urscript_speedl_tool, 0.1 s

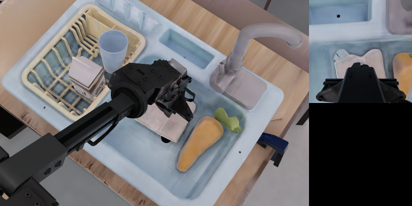R 21 689 257, 5 99 10, 77 2 -63, 0. Camera 710, 0 93 36, 100 0 0

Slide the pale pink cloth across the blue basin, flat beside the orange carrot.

speedl(in_tool([0.003, 0.000, -0.015, 0.00, 0.00, 0.00]), a=5)
rq_move(255)
